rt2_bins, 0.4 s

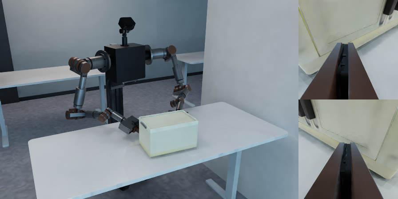R 677 -269 53, 87 36 -34, 38 -92 0, 0. L 740 -40 48, 57 -75 -35, -80 -60 0, 0. Base. Camera 1973 -1213 869, -74 57 -34, 61 79 0

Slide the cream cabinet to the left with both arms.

0 123 110 127 128 128 133 255 133 146 129 128 128 122 255 128 128 128
